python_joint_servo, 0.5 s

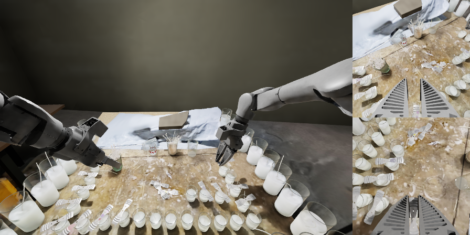R joints 56 -27 -154 -58 56 21 59, 566 -208 115, -10 27 -96, 93 36 0, 21. L joints 56 82 -21 -128 -117 75 27, 446 262 236, 44 -25 -87, -49 -87 0, 32. Base. Camera 47 25 678, 87 -1 -50, -1 -100 1
right.servo_j([0.974, -0.466, -2.680, -1.011, 0.982, 0.360, 1.038])
right.gripper.move(0.021)
left.servo_j([0.977, 1.427, -0.365, -2.237, -2.041, 1.312, 0.473])
left.gripper.move(0.032)
base.move(0.000, 0.000, 0.000)

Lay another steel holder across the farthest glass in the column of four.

right.servo_j([0.952, -0.460, -2.685, -0.983, 0.982, 0.374, 1.034])
right.gripper.move(0.020)
left.gripper.move(0.033)
